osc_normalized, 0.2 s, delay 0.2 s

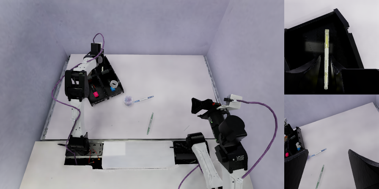R 136 -287 336, 100 4 -9, 1 -93 -38, 82. L 602 270 58, 70 7 -71, 10 -99 0, 20. Camera -183 2 942, 51 -3 -86, -2 -100 2

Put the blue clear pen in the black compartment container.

[0.000, 0.000, 0.000, 0.000, 0.000, 0.000, -1.00, -0.108, -0.103, 0.190, 0.008, 0.008, -0.076, 0.11]
